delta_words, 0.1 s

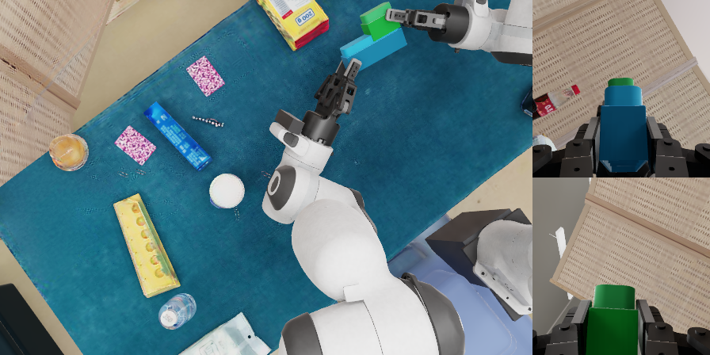R 234 950 409, -95 -31 1, -28 87 41, 30. L 156 970 311, 42 -28 86, 27 -87 -41, 29. Camera 1224, -1 100 10, 100 1 0

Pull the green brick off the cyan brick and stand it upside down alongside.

R up 1 near 1 tipaway 0 close 30 L right 1 tipaway 0 close 29
